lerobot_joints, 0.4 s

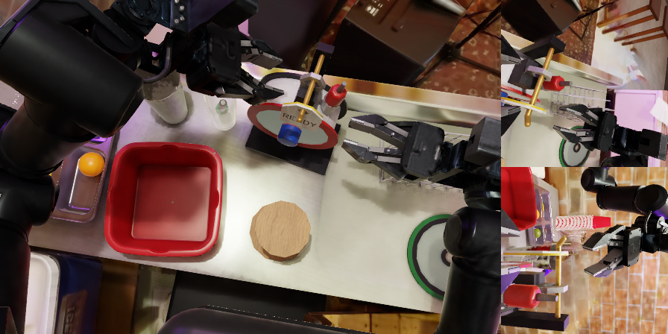R joints 3 -16 -6 -120 -14 26 78, 388 -106 257, 17 98 -8, 98 -17 1, 30. L joints -43 31 -28 -131 15 82 -64, 425 38 329, 16 -76 -63, -98 -20 -1, 43. Camera 183 25 802, 22 4 -97, 17 -99 0
{"right_j1.pos": 3.1, "right_j2.pos": -16.3, "right_j3.pos": -5.8, "right_j4.pos": -120.3, "right_j5.pos": -14.1, "right_j6.pos": 26.5, "right_j7.pos": 77.7, "right_grip.pos": 29, "left_j1.pos": -43.1, "left_j2.pos": 31.4, "left_j3.pos": -27.6, "left_j4.pos": -130.7, "left_j5.pos": 14.9, "left_j6.pos": 81.9, "left_j7.pos": -64.2, "left_grip.pos": 40}

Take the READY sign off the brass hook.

{"right_j1.pos": 3.4, "right_j2.pos": -18.0, "right_j3.pos": -4.8, "right_j4.pos": -120.3, "right_j5.pos": -15.9, "right_j6.pos": 26.1, "right_j7.pos": 76.1, "right_grip.pos": 28, "left_j1.pos": -52.8, "left_j2.pos": 25.8, "left_j3.pos": -37.0, "left_j4.pos": -119.2, "left_j5.pos": 17.3, "left_j6.pos": 76.4, "left_j7.pos": -63.3, "left_grip.pos": 34}
